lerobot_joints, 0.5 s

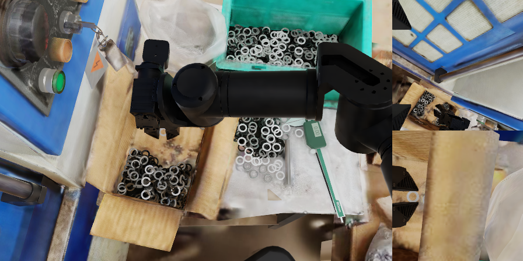R joints -72 -29 88 -79 -159 0 -75, 501 -93 22, 3 0 -100, -56 -82 -2, 18. L joints 135 39 -171 -117 -164 68 48, 271 234 549, 59 -10 -80, -14 -99 2, 108. Camera 210 -10 930, 27 -16 -95, -51 -86 0
{"right_j1.pos": -71.6, "right_j2.pos": -28.7, "right_j3.pos": 88.1, "right_j4.pos": -79.2, "right_j5.pos": -158.7, "right_j6.pos": -0.1, "right_j7.pos": -75.4, "right_grip.pos": 17, "left_j1.pos": 135.0, "left_j2.pos": 38.9, "left_j3.pos": -171.0, "left_j4.pos": -116.8, "left_j5.pos": -163.8, "left_j6.pos": 67.6, "left_j7.pos": 47.8, "left_grip.pos": 100}

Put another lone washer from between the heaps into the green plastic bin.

{"right_j1.pos": -78.2, "right_j2.pos": -45.7, "right_j3.pos": 82.3, "right_j4.pos": -105.4, "right_j5.pos": -156.0, "right_j6.pos": -0.5, "right_j7.pos": -76.7, "right_grip.pos": 4, "left_j1.pos": 135.0, "left_j2.pos": 38.9, "left_j3.pos": -171.0, "left_j4.pos": -116.8, "left_j5.pos": -163.8, "left_j6.pos": 67.6, "left_j7.pos": 47.8, "left_grip.pos": 100}
